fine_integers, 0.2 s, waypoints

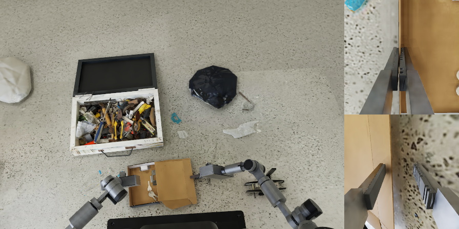R 381 -109 30, 6 71 -70, 5 -70 -71, 33. L 365 219 31, 19 -13 -97, 7 -99 15, 2. Camera 15 8 1428, 46 -1 -89, -5 -100 -1
38137,-10935,3046,-23494,-355,-912,3263,36533,21860,3137,29872,1323,2797,215

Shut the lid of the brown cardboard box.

38100,-8900,3356,-23502,-434,-895,3194,36511,22235,3048,29507,1370,2744,0
